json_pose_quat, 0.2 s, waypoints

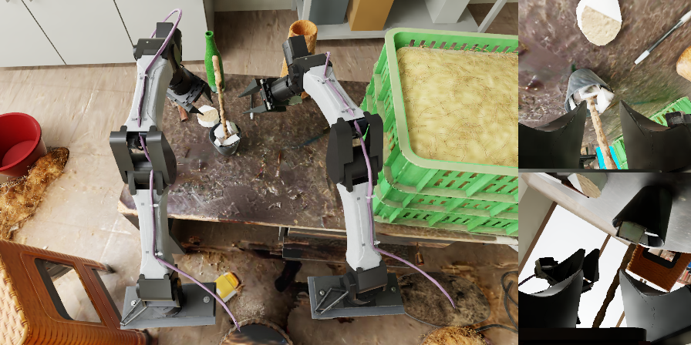R 491 24 157, 18 71 -68, -85 -23 -46, 44. L 502 146 143, 29 -20 -94, 68 -65 35, 39. Camera -106 19 850, 48 -2 -88, -5 -100 0
{"right": {"position": [0.491, 0.024, 0.157], "rotation": [0.379, -0.775, 0.490, 0.127], "gripper": 0.044}, "left": {"position": [0.502, 0.146, 0.143], "rotation": [0.151, 0.903, 0.391, 0.097], "gripper": 0.039}}

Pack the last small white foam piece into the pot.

{"done": true}
